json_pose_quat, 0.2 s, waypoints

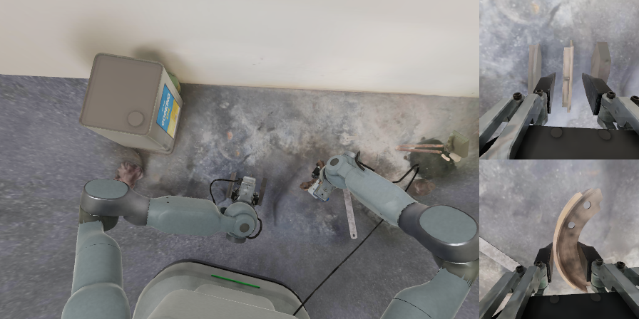R 435 -228 59, 0 0 -100, 42 91 0, 31. L 336 30 103, 34 0 -94, 0 -100 0, 34. Camera 280 39 1268, 13 3 -99, 22 -97 0
{"right": {"position": [0.435, -0.228, 0.059], "rotation": [0.001, 0.214, 0.977, 0.001], "gripper": 0.031}, "left": {"position": [0.336, 0.030, 0.103], "rotation": [0.000, -0.985, -0.002, -0.171], "gripper": 0.034}}

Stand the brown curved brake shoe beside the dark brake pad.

{"right": {"position": [0.433, -0.220, 0.067], "rotation": [-0.011, 0.231, 0.973, 0.006], "gripper": 0.000}, "left": {"position": [0.336, 0.029, 0.104], "rotation": [-0.004, -0.985, -0.002, -0.171], "gripper": 0.048}}
